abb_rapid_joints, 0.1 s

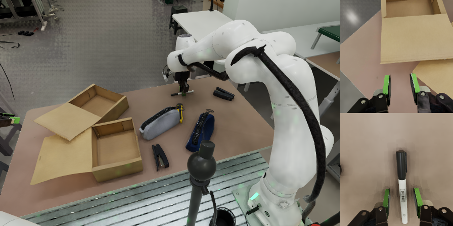R joints 24 31 -13 -97 8 127 -77, 656 -261 15, 0 -1 -100, 100 -4 0, 37. L joints -33 -46 58 -148 -5 140 74, 462 505 208, 49 -51 -70, -72 -69 0, 30. Camera -216 87 741, 69 -21 -69, -29 -96 0
T_ROB_R: MoveAbsJ [23.6,31.1,-12.7,-97.1,8.4,127.2,-77.1], vmax, fine, tool0;
T_ROB_R: g_MoveTo 37.1;
T_ROB_L: MoveAbsJ [-33.0,-46.4,57.9,-148.5,-5.4,140.2,73.6], vmax, fine, tool0;
T_ROB_L: g_MoveTo 30.5;

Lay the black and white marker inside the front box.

T_ROB_R: MoveAbsJ [23.4,31.3,-12.6,-97.0,8.8,127.6,-77.4], vmax, fine, tool0;
T_ROB_R: g_MoveTo 37.6;
T_ROB_L: g_MoveTo 29.9;
